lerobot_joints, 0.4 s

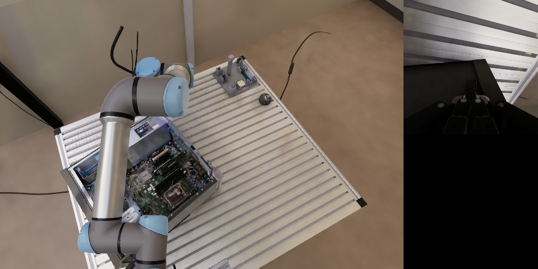R joints 60 -39 55 -96 -111 140, 678 -359 85, -30 -24 -92, 21 -96 18, 0. Camera 769 -145 997, -41 22 -89, 48 88 0
{"j1.pos": 59.8, "j2.pos": -39.3, "j3.pos": 54.5, "j4.pos": -96.4, "j5.pos": -111.1, "j6.pos": 139.7, "grip.pos": 0}

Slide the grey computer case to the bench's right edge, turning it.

{"j1.pos": 57.1, "j2.pos": -41.1, "j3.pos": 57.6, "j4.pos": -97.1, "j5.pos": -111.0, "j6.pos": 140.7, "grip.pos": 0}
